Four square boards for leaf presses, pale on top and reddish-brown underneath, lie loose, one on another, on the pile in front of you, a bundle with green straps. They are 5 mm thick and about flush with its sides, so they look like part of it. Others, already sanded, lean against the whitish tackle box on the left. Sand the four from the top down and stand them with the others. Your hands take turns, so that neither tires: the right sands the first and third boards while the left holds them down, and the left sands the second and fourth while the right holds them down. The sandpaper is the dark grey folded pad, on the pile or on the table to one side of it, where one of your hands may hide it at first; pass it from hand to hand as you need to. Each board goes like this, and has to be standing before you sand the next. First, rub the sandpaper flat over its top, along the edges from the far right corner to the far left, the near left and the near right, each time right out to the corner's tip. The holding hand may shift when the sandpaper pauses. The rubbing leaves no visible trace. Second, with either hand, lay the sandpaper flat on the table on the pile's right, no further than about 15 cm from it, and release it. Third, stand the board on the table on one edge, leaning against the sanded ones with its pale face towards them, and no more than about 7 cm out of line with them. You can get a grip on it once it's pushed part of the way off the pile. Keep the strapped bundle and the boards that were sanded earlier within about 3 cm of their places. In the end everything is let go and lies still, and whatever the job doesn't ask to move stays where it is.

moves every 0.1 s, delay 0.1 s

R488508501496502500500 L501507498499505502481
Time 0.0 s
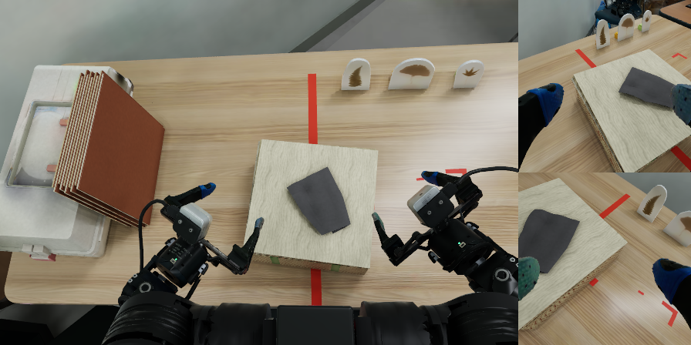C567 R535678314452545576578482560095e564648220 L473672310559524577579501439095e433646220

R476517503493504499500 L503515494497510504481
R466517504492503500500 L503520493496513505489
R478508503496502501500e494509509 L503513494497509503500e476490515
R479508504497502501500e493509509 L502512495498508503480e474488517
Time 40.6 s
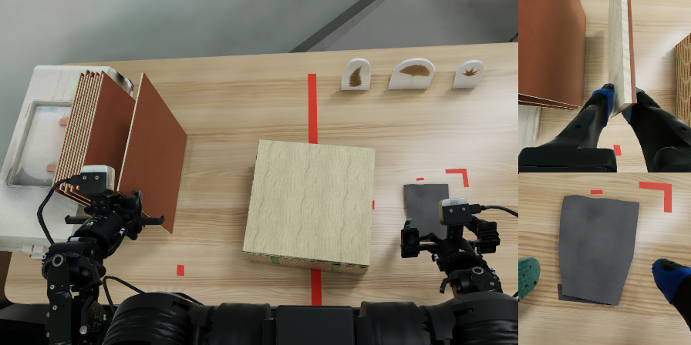C567 R562721315497567574600497507094e571651234 L427680318512567573599490493005e428647227

L496492504503498501496
L496492505504499501496
L498493504503500501496
L498496502
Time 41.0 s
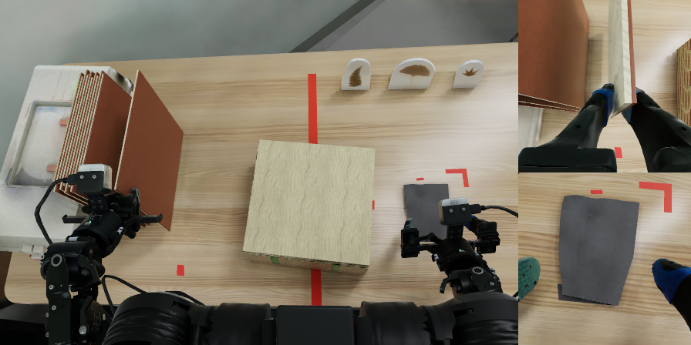C567 R562721315497567574600497507094e571651234 L426678319510566575599491494005e428647227

hold
hold
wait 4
L488503503
L476506505
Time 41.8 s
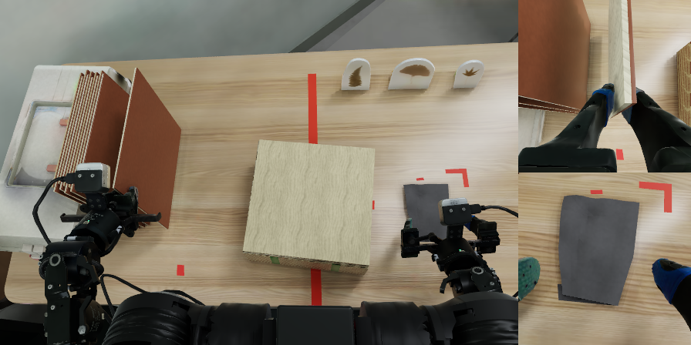C567 R562721315497567574600497507094e571651234 L425677320512565575599492492005e427647228

L468509506
L470511505500499499496
L480513503
L489515500
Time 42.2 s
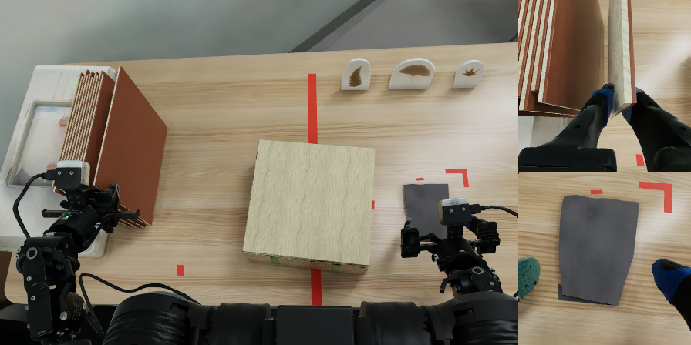C567 R562721315497567574600497507094e571651234 L414680323510564576599492493005e425646231

L497516499
L499515499
L500510499
L500506498
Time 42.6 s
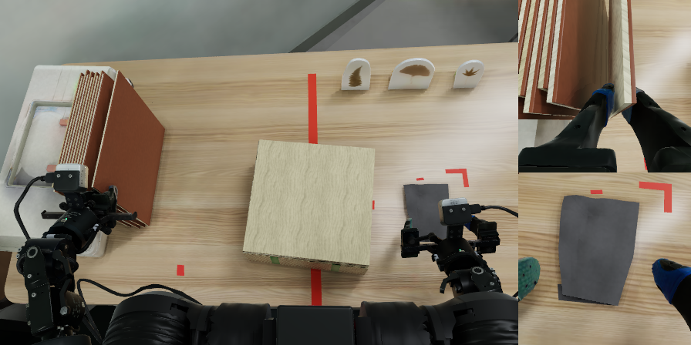C567 R562721315497567574600497507094e571651234 L413684323511564576599492492005e424647232

L500504498499500499514
L500504498499500499508
L500505498499499499505
L499506497
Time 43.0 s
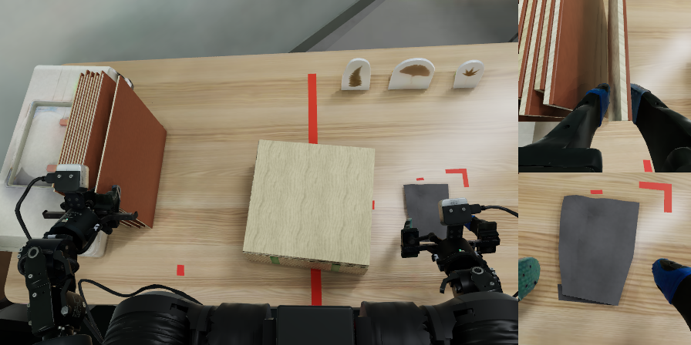C567 R562721315497567574600497507094e571651234 L413684323512564576599492492013e425647232

L500505497
L500504497
L499497492
L498491488
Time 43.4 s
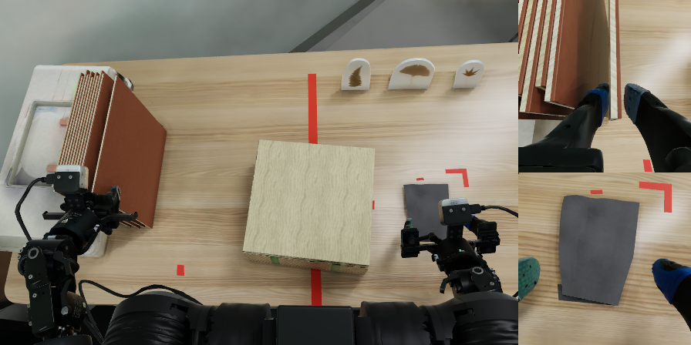C567 R562721315497567574600497507094e571651234 L413685322511564576599491493013e425646231

L499486486
L500485486
L511482480500501500511
L521478475500501501511e511487472
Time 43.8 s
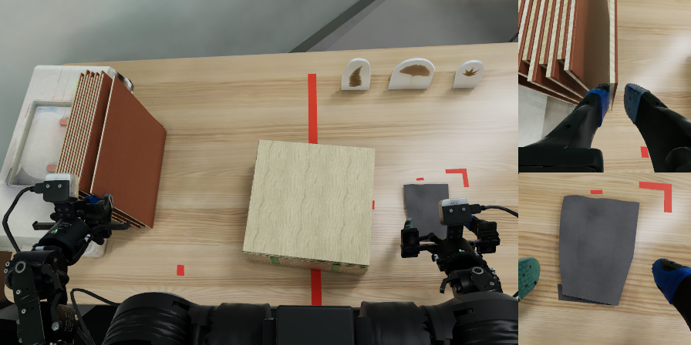C567 R562721315497567574600497507094e571651234 L413679316511564576599491493017e426644225

L532486483500501501533e513492477
L537495494500502501528
L541500499500502500515
L528501499
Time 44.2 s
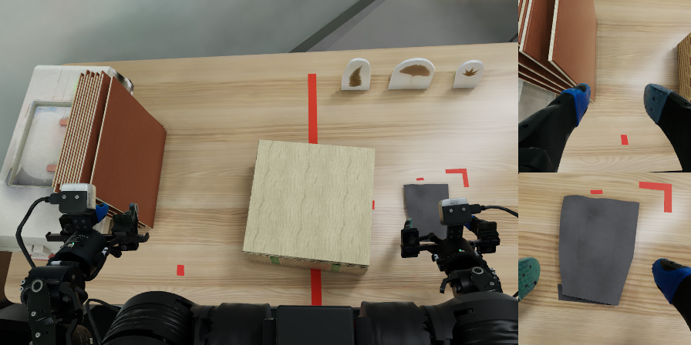C567 R562721315497567574600497507094e571651234 L426675311510564576599492493050e431643219

L527505502500503500519
L530511505499504502519
L538512508500505501510
L536513511501506501514
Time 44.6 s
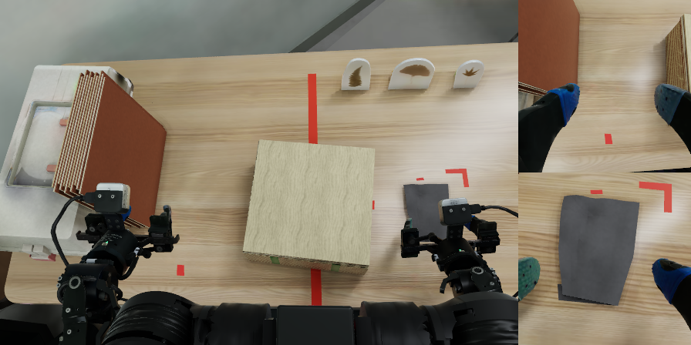C567 R562721315497567574600497507094e571651234 L437680312512566574599494489068e433646220

L533517513501507501514
L529518514500506502508
L520514509499504501500
L517511508500503501513
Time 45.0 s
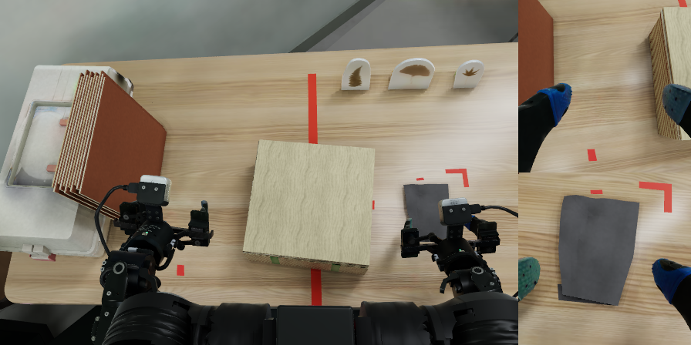C567 R562721315497567574600497507094e571651234 L448686317517566573598496481081e434650225

L515511507500503502513
L516510506500503501508
L512508506500502501500
L509507505
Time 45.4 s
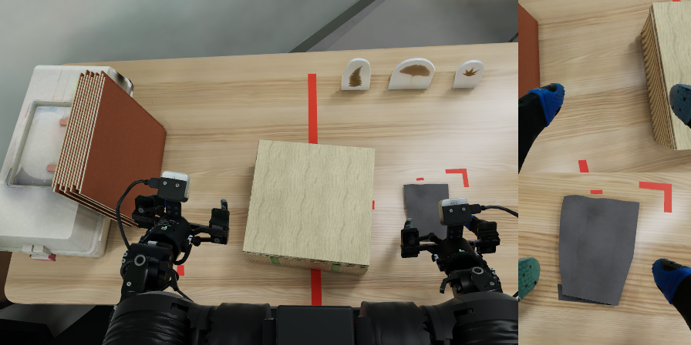C567 R562721315497567574600497507094e571651234 L453690319517567572597499477094e435653228

L507506504500502500500
L507505503
L506504503500502501500
L507504503
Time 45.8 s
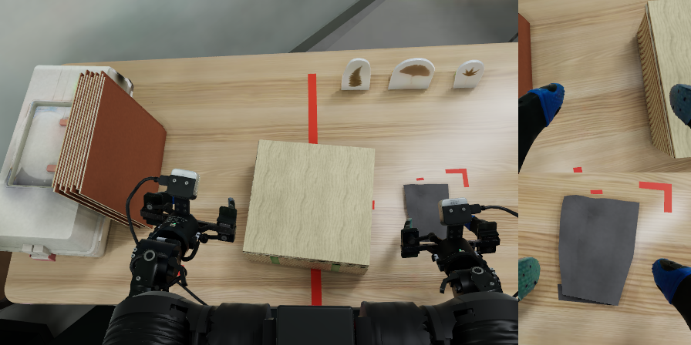C567 R562721315497567574600497507094e571651234 L456692321519567572597499476094e436654230

L506504503
L505503502
L502501501
hold
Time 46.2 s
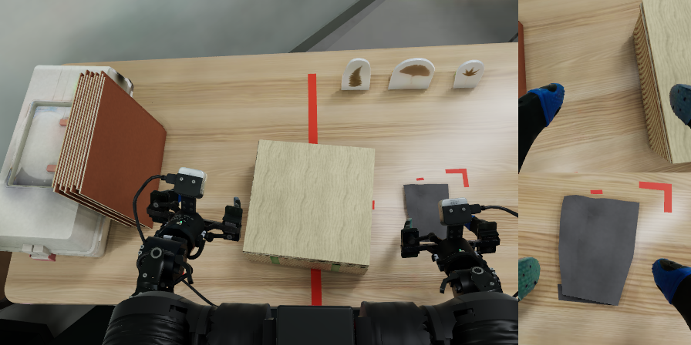C567 R562721315497567574600497507094e571652234 L457693321519567572597499475094e436655231

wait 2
R499512503
R497524507
R497522504
R500514501
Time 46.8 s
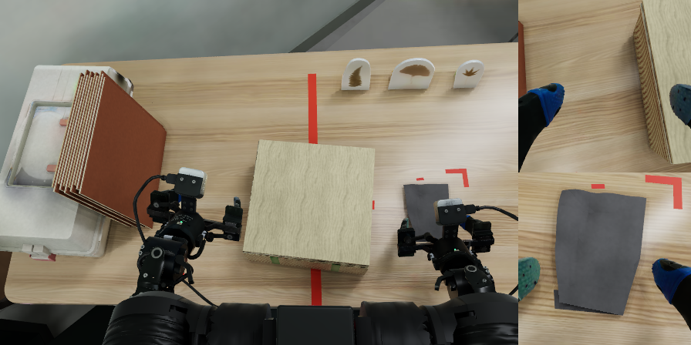C567 R560727317497567574600497507094e568654237 L457693321519567572597500475094e436655231

R501510500
R500509500
R500506499
R500506496
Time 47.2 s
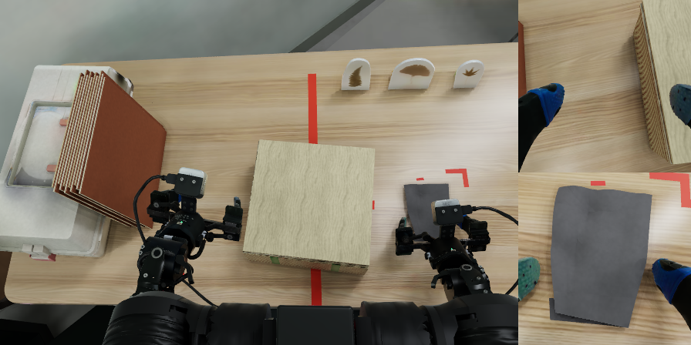C567 R561729318497565576600497507094e567656239 L457693321519567572597500475094e436655231

R500506495498500500460
R501506495498500500460
R502505495497500499468
R502505494497500499468
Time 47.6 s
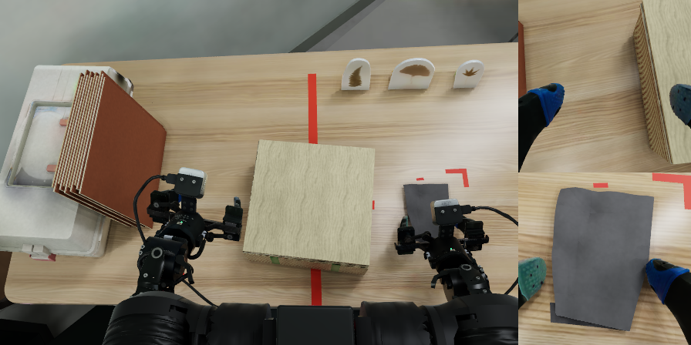C567 R560729318496564576600498507083e566656239 L457693321519567572597500475094e436655231

R502505495497500499468
R499490497
R496475498
R493464500
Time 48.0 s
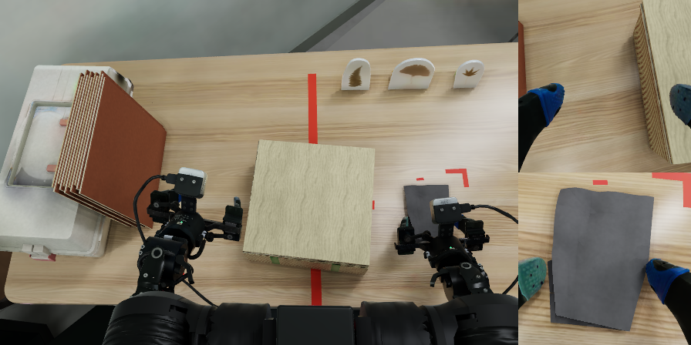C567 R560727316497569572600496507083e568655238 L457693321519567572597500475094e436655231

R492469506504500501490
R492468507504500501490
R492465505
R491457508503499501490
